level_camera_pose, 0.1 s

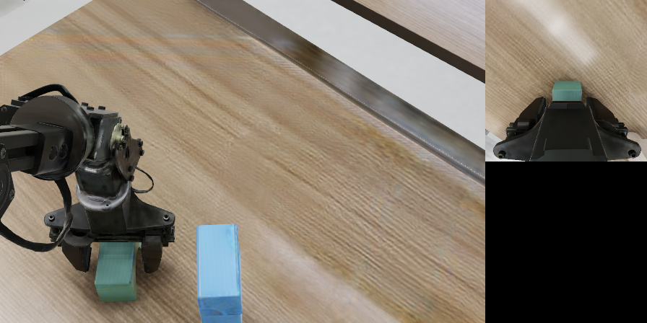R -107 573 355, -1 100 2, 100 1 0, 47. Camera 596, 0 78 62, 100 0 0
R473643339499600502600501500047

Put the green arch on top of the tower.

R473645339499600501600501500037
